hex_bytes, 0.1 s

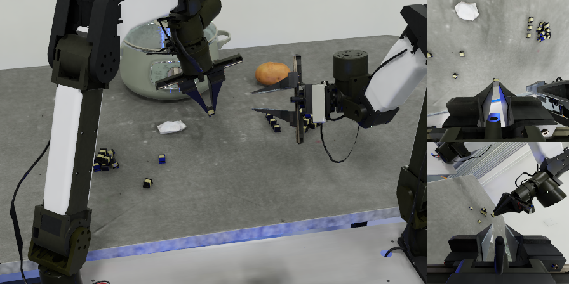R 84 587 1076, -99 8 6, -4 -86 51, 27. L -8 597 1072, 24 97 5, 95 -25 20, 12. Camera 748, 0 53 85, 100 0 0

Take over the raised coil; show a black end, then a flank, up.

8087F37F37C27D671DB0B800800800800800800FFF
